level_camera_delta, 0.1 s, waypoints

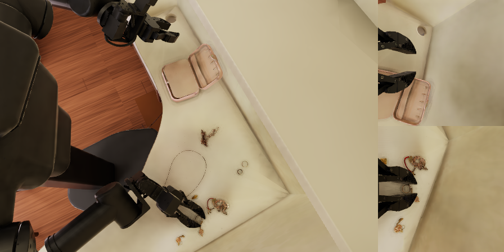R 34 858 -76, 72 50 -48, -55 0 -83, 22. L -63 712 564, 56 70 44, 62 0 -78, 44. Camera 876, 0 96 28, 100 0 0

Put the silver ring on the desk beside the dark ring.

R493474502500499500478 L499500500500500501499
